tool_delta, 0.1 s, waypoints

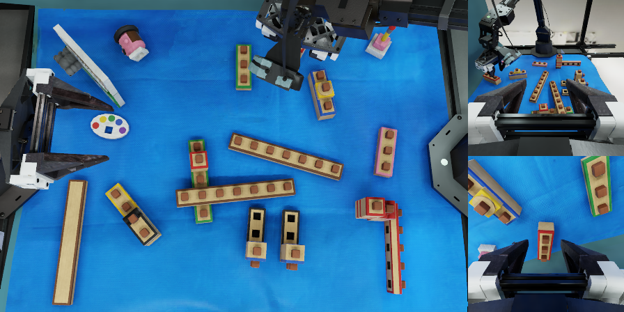R 131 694 385, 10 98 18, -90 1 43, 52. L -173 512 154, 100 5 -2, -2 0 -100, 63. Camera 770, 1 97 23, 100 -1 0

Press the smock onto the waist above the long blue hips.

R461502519500495504501 L500500500500500500500
